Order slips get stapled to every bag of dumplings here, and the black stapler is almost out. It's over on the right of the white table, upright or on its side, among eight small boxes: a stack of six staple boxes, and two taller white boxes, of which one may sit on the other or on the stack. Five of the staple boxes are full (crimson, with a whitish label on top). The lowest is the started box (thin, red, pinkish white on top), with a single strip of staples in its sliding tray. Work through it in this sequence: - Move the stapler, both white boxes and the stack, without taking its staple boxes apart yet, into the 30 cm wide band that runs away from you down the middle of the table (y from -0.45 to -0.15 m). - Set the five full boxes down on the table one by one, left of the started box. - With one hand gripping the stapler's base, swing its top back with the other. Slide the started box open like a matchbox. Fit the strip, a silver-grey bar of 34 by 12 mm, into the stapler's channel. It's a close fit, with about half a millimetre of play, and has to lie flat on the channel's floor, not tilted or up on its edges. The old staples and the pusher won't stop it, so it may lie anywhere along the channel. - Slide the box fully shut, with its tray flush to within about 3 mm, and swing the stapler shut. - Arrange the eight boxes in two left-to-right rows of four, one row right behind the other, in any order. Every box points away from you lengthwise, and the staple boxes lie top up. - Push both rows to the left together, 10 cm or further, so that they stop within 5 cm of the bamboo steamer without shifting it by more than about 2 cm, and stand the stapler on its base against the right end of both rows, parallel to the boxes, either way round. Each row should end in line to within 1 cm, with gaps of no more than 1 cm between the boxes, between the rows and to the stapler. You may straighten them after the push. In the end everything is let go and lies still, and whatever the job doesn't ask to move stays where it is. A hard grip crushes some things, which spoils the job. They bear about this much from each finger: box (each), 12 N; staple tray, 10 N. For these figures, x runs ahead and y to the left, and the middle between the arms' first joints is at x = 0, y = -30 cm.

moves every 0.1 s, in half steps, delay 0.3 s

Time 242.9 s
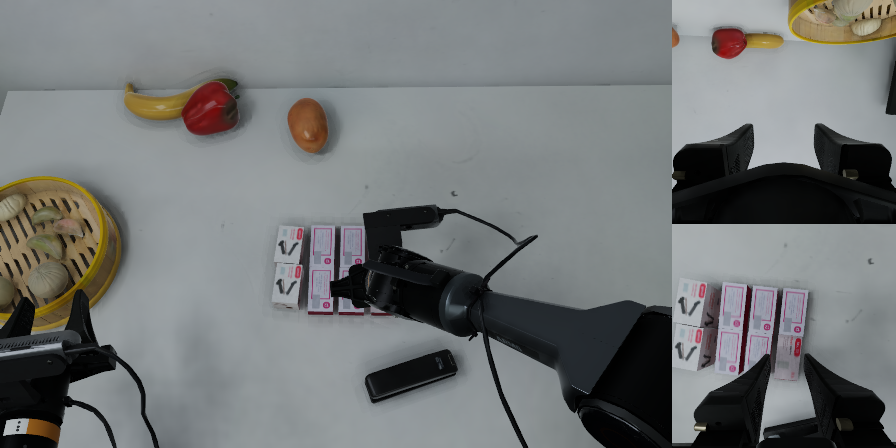C564 R509697321495594533599501513041 L418655301487524596401500486052

R507488468496452499500
R503488469496452501500
R501488469496452501500
R502488471496452501500
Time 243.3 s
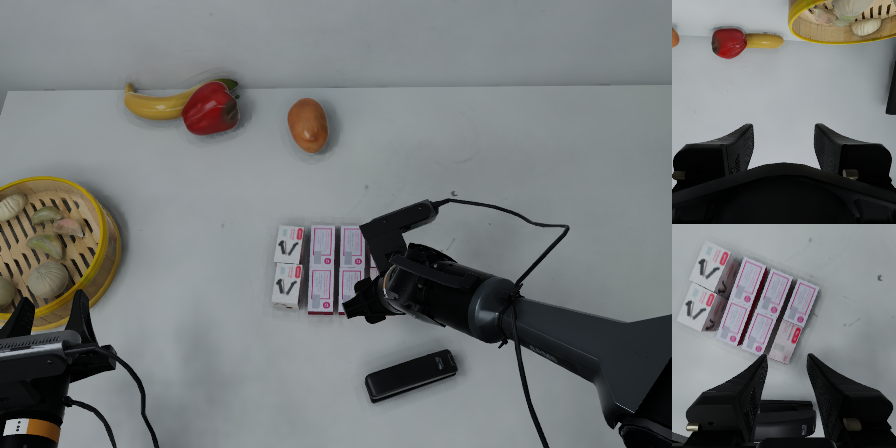C564 R512695317491596528594498535048 L418655301487524596401500486052

R502488471496452501500
R502488471498452500505
R502490471498452500505
R502490471498452498500
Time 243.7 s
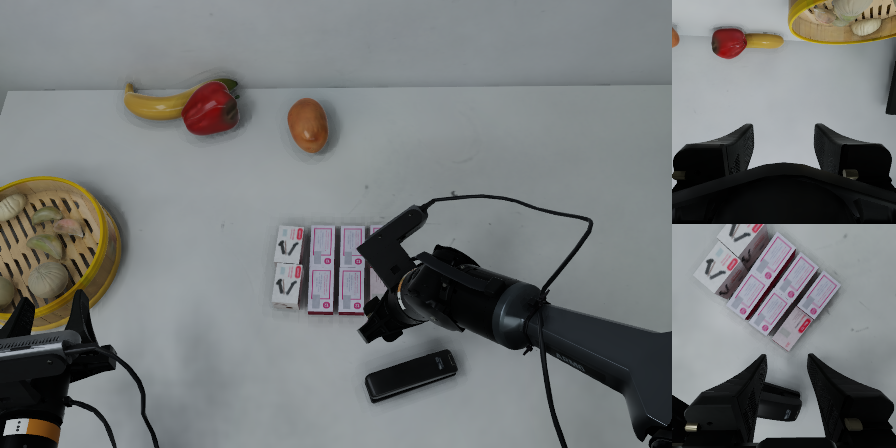C564 R513694311485597521578499562049 L418655301487524596401500486052

R503490469498452498500
R505490466498452498500
R509490465495452497500
R509490465495452497500
